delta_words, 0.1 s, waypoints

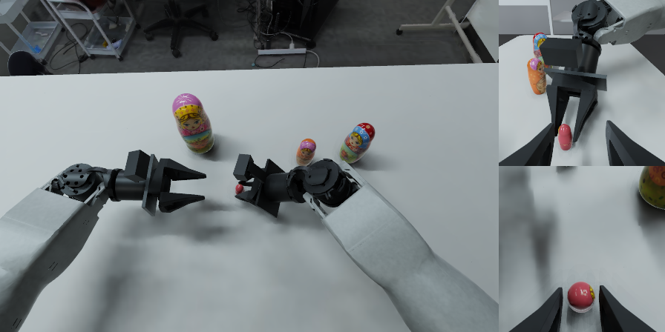R -34 529 197, -75 63 19, 26 1 97, 30. L -111 442 173, 99 11 1, 1 1 -100, 43. Camera 559, -3 90 44, 100 3 0

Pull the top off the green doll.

R left 2 up 6 away 3 tipaway 1 tipleft 1 open 1 L left 3 down 6 near 3 tipnear 1 tipleft 2 open 1
